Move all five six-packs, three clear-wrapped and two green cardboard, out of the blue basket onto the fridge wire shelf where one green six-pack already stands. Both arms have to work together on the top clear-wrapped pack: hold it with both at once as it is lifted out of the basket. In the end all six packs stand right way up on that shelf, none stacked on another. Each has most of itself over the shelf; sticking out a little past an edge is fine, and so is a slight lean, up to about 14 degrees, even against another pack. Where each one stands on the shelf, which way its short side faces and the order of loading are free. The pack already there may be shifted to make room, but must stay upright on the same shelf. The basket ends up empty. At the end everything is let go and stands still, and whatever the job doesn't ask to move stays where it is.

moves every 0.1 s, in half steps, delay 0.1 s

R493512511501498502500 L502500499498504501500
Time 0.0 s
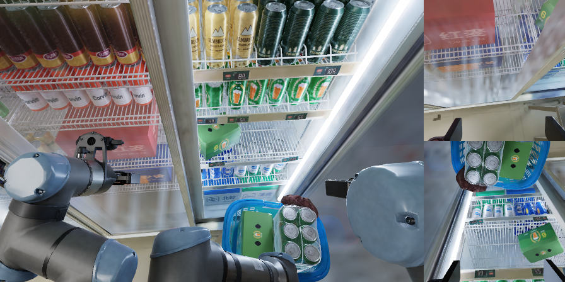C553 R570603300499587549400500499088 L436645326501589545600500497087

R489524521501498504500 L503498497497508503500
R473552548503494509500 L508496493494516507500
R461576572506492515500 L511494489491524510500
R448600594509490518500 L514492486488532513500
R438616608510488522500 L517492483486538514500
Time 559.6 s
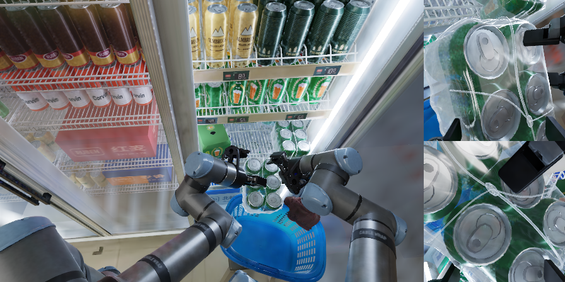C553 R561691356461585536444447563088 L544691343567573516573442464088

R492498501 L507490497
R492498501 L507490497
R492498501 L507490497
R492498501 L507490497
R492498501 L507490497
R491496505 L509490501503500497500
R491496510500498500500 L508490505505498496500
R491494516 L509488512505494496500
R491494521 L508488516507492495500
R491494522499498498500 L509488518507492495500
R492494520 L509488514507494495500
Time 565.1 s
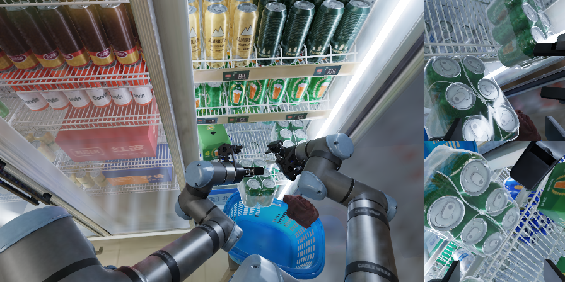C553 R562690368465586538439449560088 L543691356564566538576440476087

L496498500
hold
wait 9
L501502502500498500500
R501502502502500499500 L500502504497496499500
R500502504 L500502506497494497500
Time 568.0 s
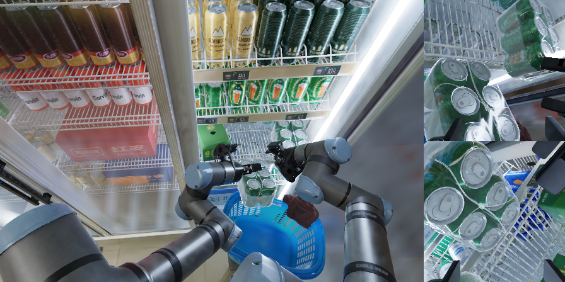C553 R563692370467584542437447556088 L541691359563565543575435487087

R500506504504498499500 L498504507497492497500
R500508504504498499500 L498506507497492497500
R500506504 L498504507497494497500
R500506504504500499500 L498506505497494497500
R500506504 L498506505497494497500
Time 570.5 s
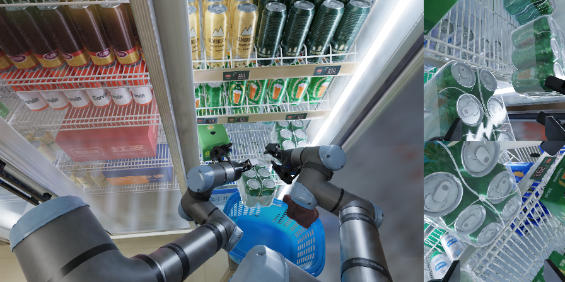C553 R563696374469582549433445550088 L540694364561562549570429505087

R501510504502498499500 L500508504499496496500
R501510502 L500508504
R499510503504498499500 L500508504497496499500
R501508502 L498508505497494499500
R501508504 L498508505497494499500
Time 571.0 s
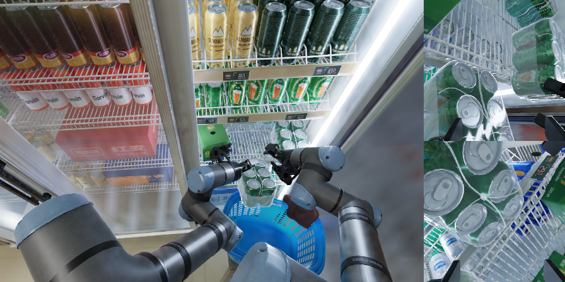C553 R563697374469581550433444549088 L541695365561562550568427507087

R501508504 L498508505497494497500
R501510504 L500508504499496496500
R501510504502500499500 L500508504499496496500
R501510502 L500508504
R499510503504498499500 L498508505499494498500
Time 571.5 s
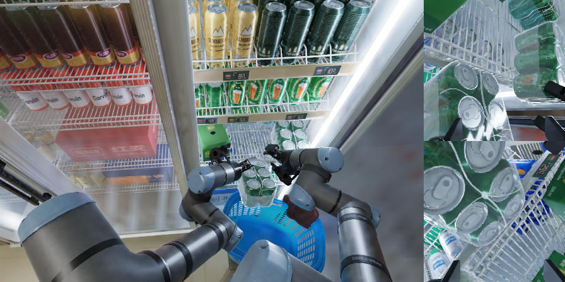C553 R563698375469581550432444548088 L540696365560561551567427509087

R499510503 L498508505499494498500
R499508503 L498508505497494499500
R501508502 L499510503
R501508502 L499510503
R501510502 L501510502499498498500
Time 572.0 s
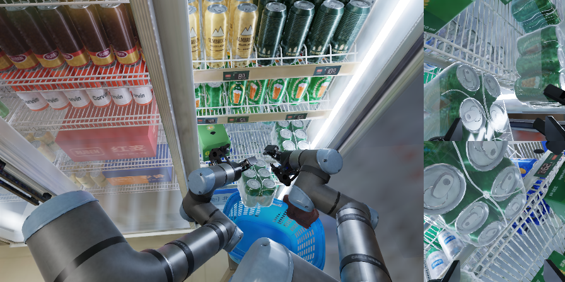C553 R563700376469580551431444546088 L540697366559561552566426512087

R501510502 L501508502
R501510502502500499500 L499508503
R500510500 L499510503499498498500
R500510500 L499510503
R500510500 L499510503
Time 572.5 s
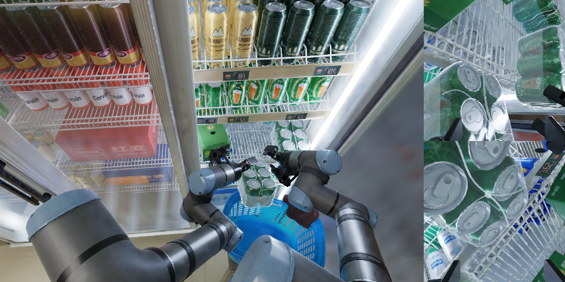C553 R563701376469580552431444546088 L540698367559561553565425512087

R500510500 L499510503499498498500
R500510500 L499510503
R501510502 L497510503499496498500
R501510502 L497510503
R501510502502500499500 L497510503
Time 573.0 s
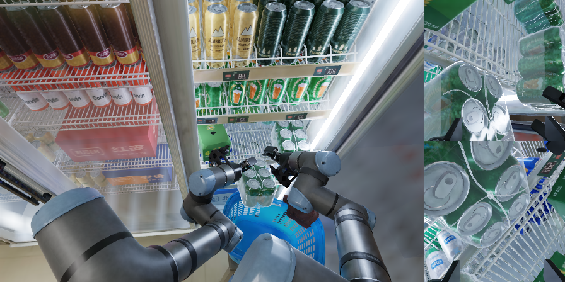C553 R563702376470580552431444546088 L540699367559560553565425513087

R500510500 L499510503
R498510501 L499510503497498499500
R498510501 L498510501
R500510500 L498510501
R500510500 L499510503
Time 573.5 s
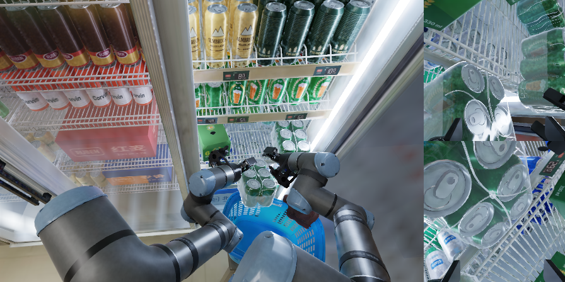C553 R563703376470579553431444545088 L540700367559561553564425515087

R500510500 L499510503
R500510500 L500510500
R500510500 L500510500
R500510500 L500510500
R500510500 L500510500
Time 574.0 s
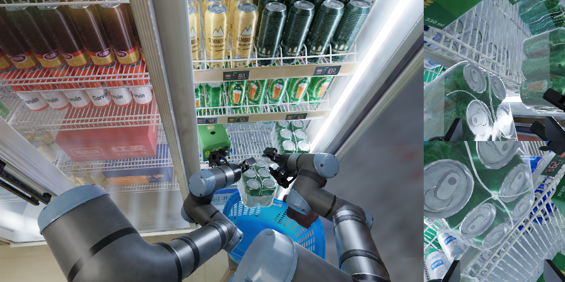C553 R563704376470579553431444545088 L540702368559561553564425515087

R500510500 L500510500
R498510501 L500510500
R497510499 L500510500
R497510499 L500510500
R499510498 L499510498
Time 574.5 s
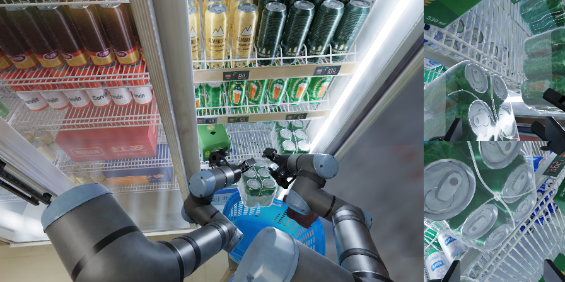C553 R563706377470579553431444545088 L540703368559561553564425515087

R499510498 L499510498
R500510500 L499510498
R500510500 L500510500
R500510500 L500512500
R500510500 L500512500
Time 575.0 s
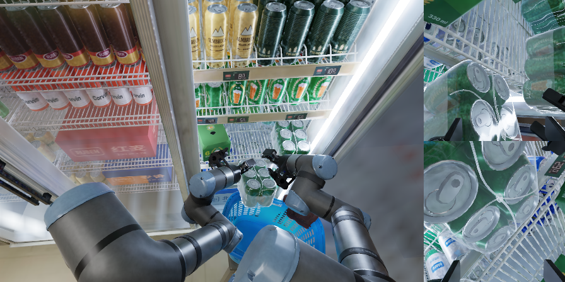C553 R563707376470579553431444545088 L540704368559561553564424515087

R499510498 L500512500
R499510498 L499510498
R499510498 L499510498
R499510498 L499510498
R500510500 L500510500
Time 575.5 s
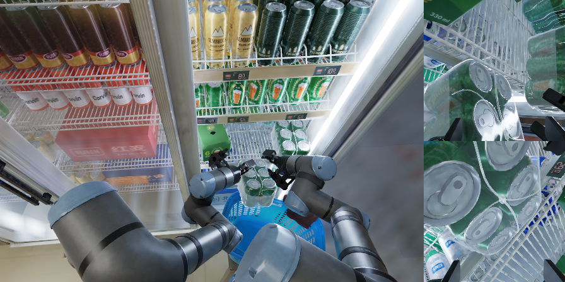C553 R563708376470579553431444545088 L540705368559561553564424515087

R500510500 L500510500
R500510500 L500510500
R500510500 L500510500
R499510498 L500512500
R499510498 L499512498
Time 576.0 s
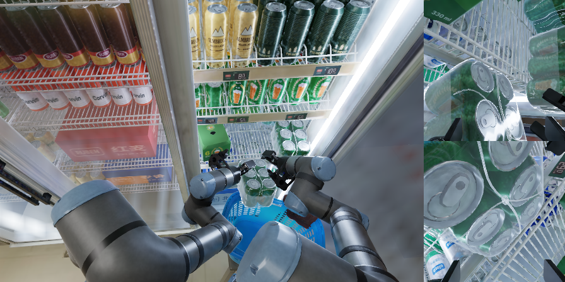C553 R563709377470579553431444545088 L540706368559561553564425515087

R499510498 L499512498
R499510498 L499510498
R500510500 L500510500
R500510500 L500510500
R500510500 L500510500
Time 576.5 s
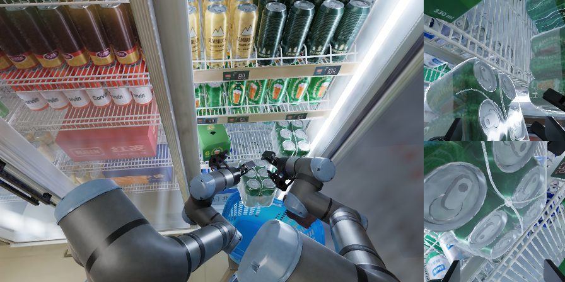C553 R563710376470579553431444545088 L540708368559561553564425515087

R497512499 L500510500
R497512499 L499510498
R497512499 L499510498
R499510498 L499510498
R499510498 L500512500
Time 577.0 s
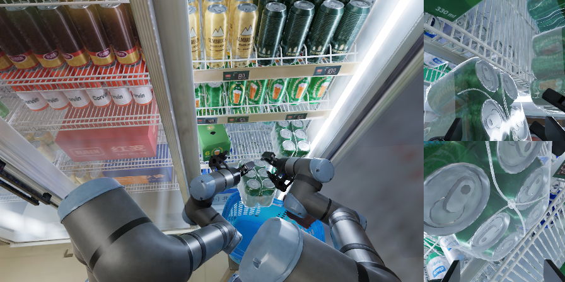C553 R563712376470579553431444545088 L540709368559561553564424515087

R500510500 L500512500
R500510500 L502512499
R500510500 L502510499
R499510498 L501510497
R499510498 L499510498
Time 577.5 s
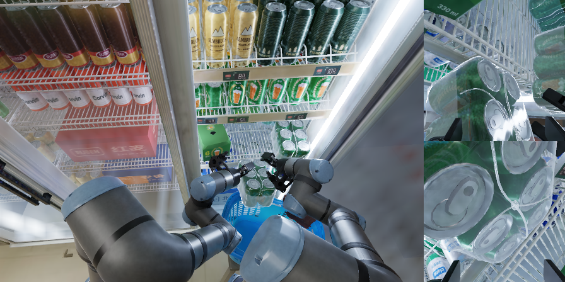C553 R563713377470579553431443545088 L540710368559561553564424515087

R499510498 L499510498
R499510498 L500510500
R500510500 L500510500
R500510500 L500510500
R500510500 L500510500
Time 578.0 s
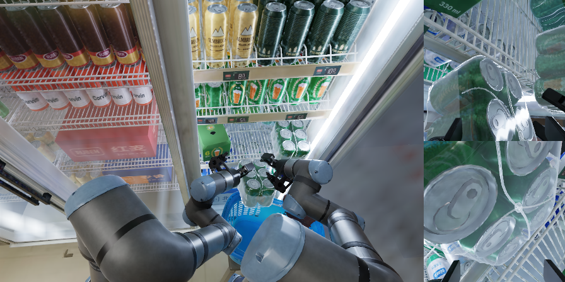C553 R563714376470579553431443545088 L540711368559561553564425515087

R499510498 L500510500
R499510498 L500510500
R497510499 L499510498
R497510499 L499510498
R497510499 L499510498
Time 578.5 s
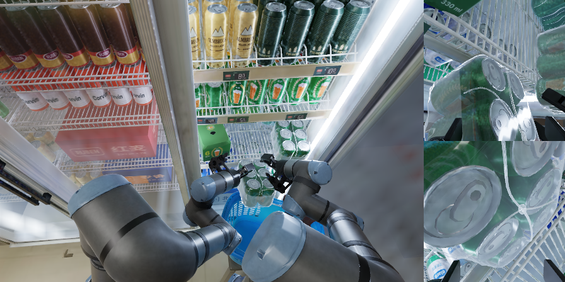C553 R563715376470579553431443545088 L541712368559561553564424515087

R499510498 L500510500
R500510500 L502510499
R500508500 L502510499
R500510500 L502510499
R499510498 L500510500
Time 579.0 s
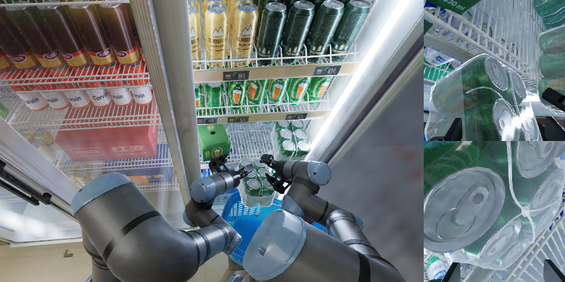C553 R562716376470579553431443545088 L541714368559561553564425515087

R499510498 L500510500
R499510498 L500510500
R499510498 L500510500
R499510498 L499508498
R500508500 L499506498
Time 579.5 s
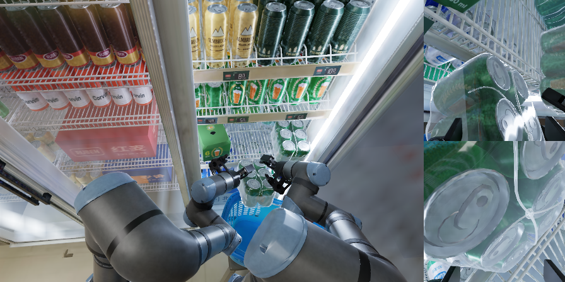C553 R562718376470579553431443545088 L541715368559561553564424515087

R500506500 L499506498
L499504498
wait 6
R499502498 L503498501
R497502497 L503498503
R497504497 L504498505
R497504497 L506496504
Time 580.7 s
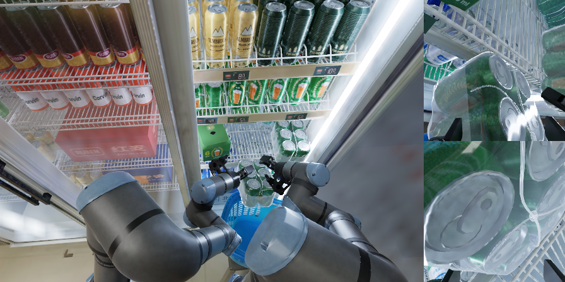C553 R562719376470579553431444545088 L541716367559561553564425515087

R495504498 L507498506
R495504498 L507498506
R495504498 L508498505
R496502500 L506498504
R496502500 L507498502
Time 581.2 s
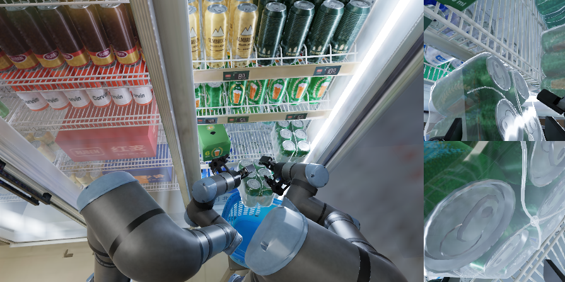C553 R562719376470579553431444545088 L542715368559561553564425515087

R496500500 L507498502
R496500500 L507500502
R496500500 L507500502
R496500500 L509500501
R496498500 L507500502
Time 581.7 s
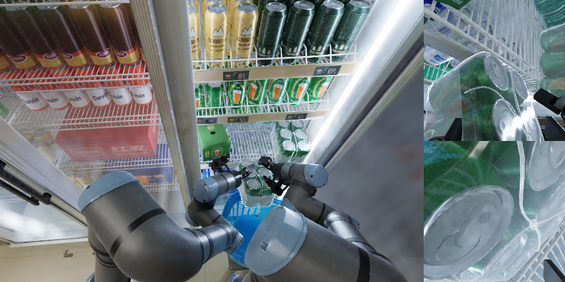C553 R561720376470579553431444545088 L542715368559561553564425515087

L504500500
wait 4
R498498501 L503498501
R496498500
R494498500
R494498500
R491498499
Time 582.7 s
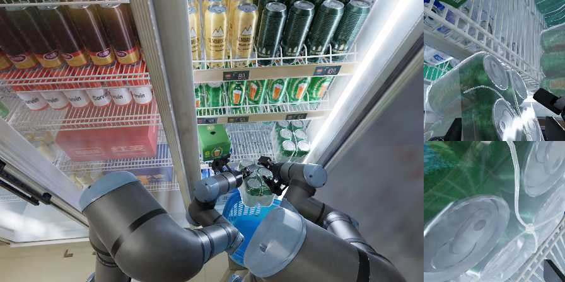C553 R560719376470579553431444546088 L543716368559561553564425515088

R489500500 L502496499
R491500499 L502496499
R491500499 L502494499
R491500499 L502494499
R491500499 L502494499
R492500501 L502494499
R492500501 L502494499
R492500501 L502494499
R492502501 L502494499
R492502501 L502494499
R494502500 L504494499
R494502500 L504494499
R494502500 L504494499
R494502500 L504494499
R494502500 L504494499
R494502500 L504494499
R494502500 L504494499
R494502500 L504494499
R491500499 L506492500
R492498496 L506490500
R492494495 L507486497
R492492495 L509482495504500499500
R493488492 L509474490
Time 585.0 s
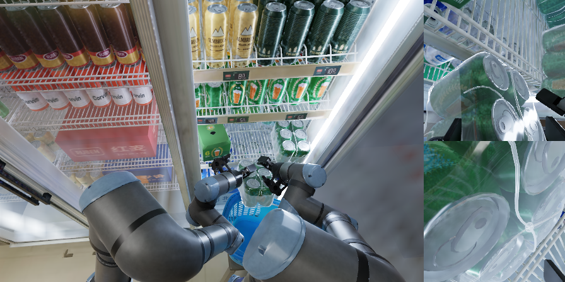C553 R560719376471580553431444546088 L543716369558562553565425516088

R494486489497498503500 L510468488506502498500
R493482488 L511464483507504497500
R494480485495500504500 L510462481507506497500
R494476485495500504500 L511458479510506498500
R496472482496502506500 L512456476512508498500
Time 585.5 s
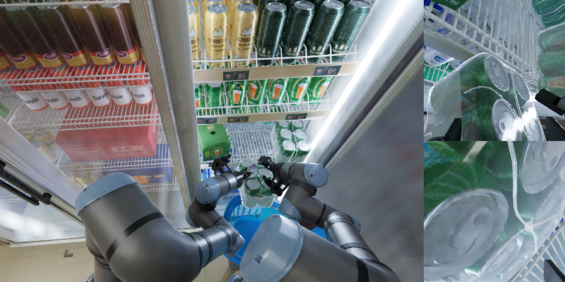C553 R560717374470580552431444546088 L543714367558561554565425514088

R497468480494502507500 L513452472515508499500
R497466480494502507500 L512450470515508499500
R497462480494502507500 L512446470515508499500
R497458482494502507500 L513442472516508498500
R498452484496502506500 L514438474516508498500
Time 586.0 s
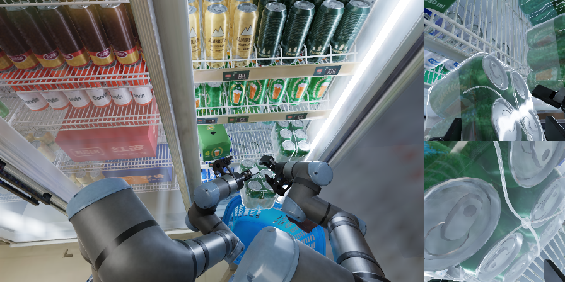C553 R560712371470581550433445549088 L543708364559558556566425508088

R497448486496502506500 L514436475516508498500
R498446490498502505500 L514434480515506499500
R497444493498500505500 L513432482515506499500
R497442497498500507500 L513430484513504500500
R497440499498500507500 L515430488513504500500
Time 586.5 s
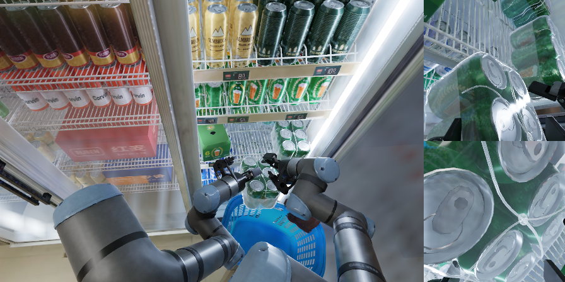C553 R561705369469582548434445551088 L544701361560554559567426501088

R499440503498500507500 L514430493513502500500
R500440506 L516432496513502500500
R500440513 L517432500513500500500
R502442516 L519432506512500498500
R504444522501496504500 L521434509510498498500
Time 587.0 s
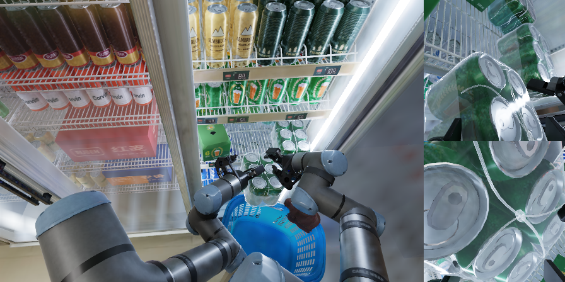C553 R562697369468582547436444552088 L545692360559552562568427496088

R503446526501496504500 L521436516509496497500
R502450533506496504500 L519442523509494497500
R500454540508494504500 L517446530509492495500
R495466544511494502500 L513456534506488493500
R492474548516494503500 L510466539505486492500
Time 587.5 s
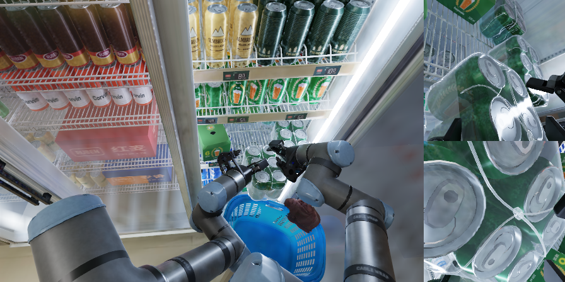C553 R564689373467581548435443551088 L547685363557549566568427495088

R489484540513494501500 L507476531504488492500
R486490542515494501500 L504486533504488492500
R482496543517494500500 L500490534504488492500
R482498537515494501500 L500492530504490492500
R478500538517494500500 L495494534504490492500
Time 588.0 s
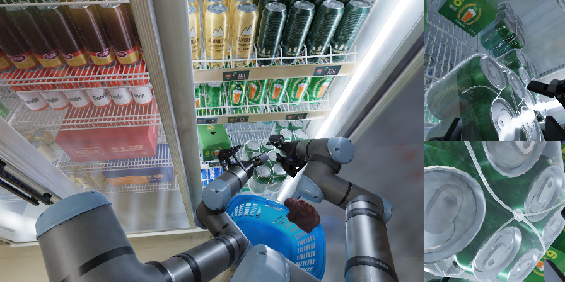C553 R564687379466577553434440545088 L547683369553546571566425499088

R473504538517494500500 L492496537503490490500
R476504532515494501500 L493494533502492493500
R472506534515494501500 L491494533502492493500
R471506536517494500500 L490494536502492493500
R473504531515494499500 L492494531502494493500
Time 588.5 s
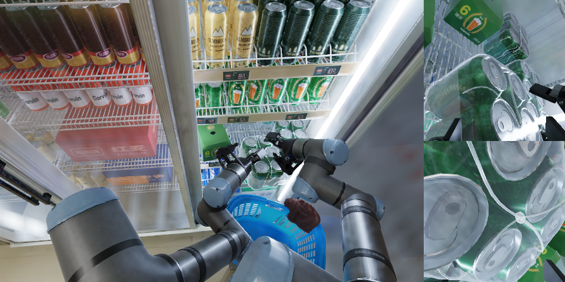C553 R562687385466573559432437538088 L545684374551545574564423502088

R472504534515494499500 L491494533502494493500
R471504536515494499500 L492494535502492493500
R474504533511494500500 L494494530502494495500
R475504535511494500500 L494494534502494495500
R473504538513494500500 L492494537502492495500
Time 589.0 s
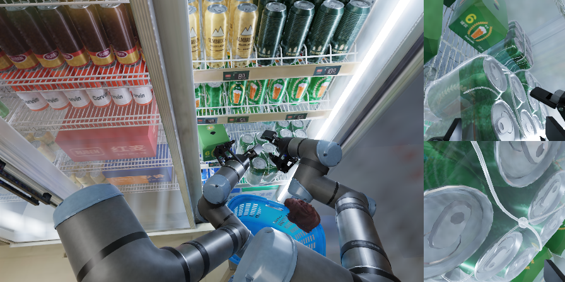C553 R559688390466569564430436532088 L543685379548544576563422505088

R476502532511496500500 L495492532502494495500
R475502537511496500500 L494494534502494495500
R474504539511496500500 L492494537502494495500
R477502534509496501500 L495494532502494495500
R475504537509494501500 L494494534502494495500
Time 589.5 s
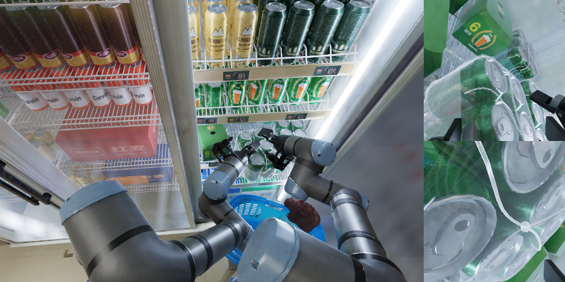C553 R557688395466566567429435528088 L541685384545543578562422507088

R476504539509494501500 L494496536502494495500
R478502534509494501500 L497494531502496495500
R479502536507496502500 L497496533502494495500
R479502536507496502500 L497494533502494495500
R481502535507496502500 L499494532503494497500
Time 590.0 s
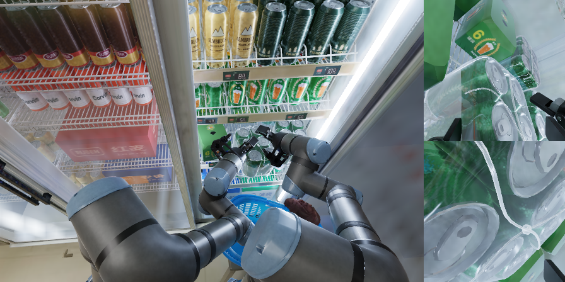C553 R556689400465564569428435524088 L539686389543542580561421509088

R481502535507496502500 L499494532503494497500
R482502532507496502500 L500494530503494497500
R483502530507496502500 L502494527501496497500
R483500528505496502500 L503492525500496496500
R485500523505496502500 L503492520
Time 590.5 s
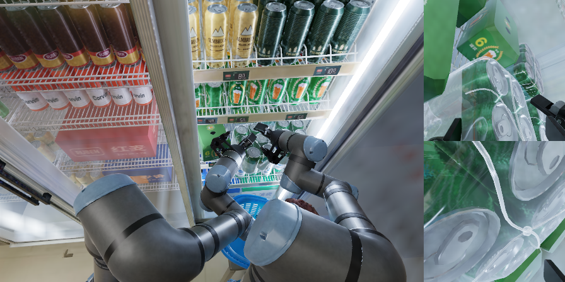C553 R555690405465561571428434521088 L538687394540541582560421511088

R486500520 L504492518500496496500
R486500520505498502500 L504492518
R485500518 L506494515
R485500518505498502500 L506494515503496497500
R487500516 L507494512
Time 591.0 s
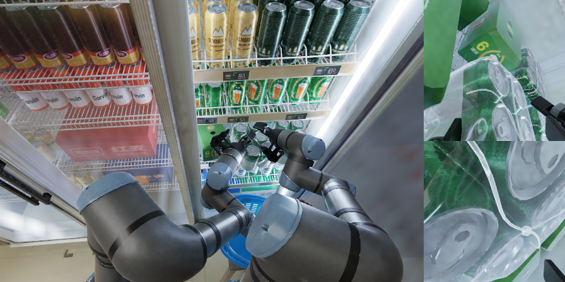C553 R554690408465560572428434520088 L538687397539541583559420512088

R488502513 L506494511
R488502513503496503500 L508492510
R487502511 L507492508501498497500
R487502511504496505500 L507492508
R488502509 L507492508
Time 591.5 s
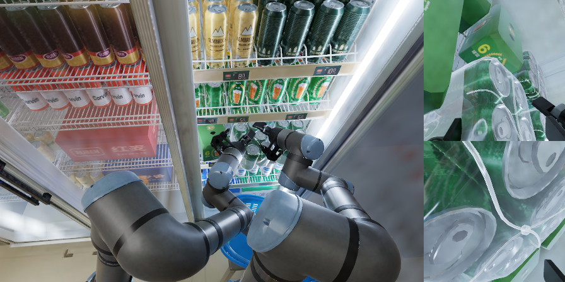C553 R554691410464559573428433519088 L537688398537541584559420513088

R488502509 L507494506501498497500
R489502506 L508496505
R489504506 L508496504
R489504506 L510496503
R489504506 L509496501
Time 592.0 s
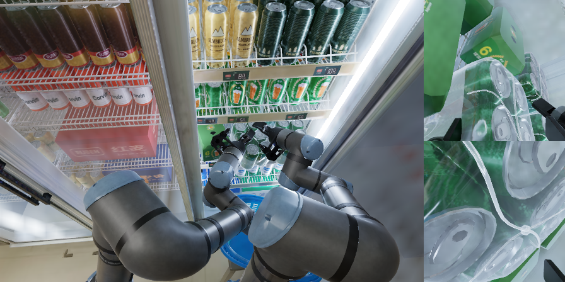C553 R554691411463558573428432518088 L537688400535541584558420514088

R491504503 L509496501
R491504503 L509498501
R490506502 L509498501
R490506502 L508498499
R490504502 L508496499
